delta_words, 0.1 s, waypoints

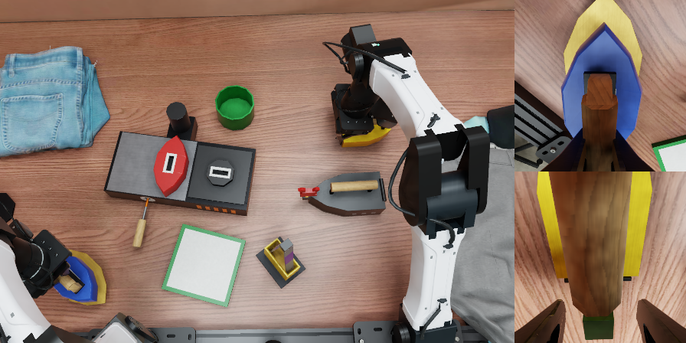R 178 837 411, -13 99 -3, 6 -2 -100, 50. L -349 779 93, 5 100 -5, 63 1 78, 17. Camera 893, 0 94 34, 100 0 0

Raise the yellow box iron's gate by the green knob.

R down 1 tipaway 0 close 1 L left 1 up 32 away 20 tipaway 3 cw 5 tipleft 2 close 17
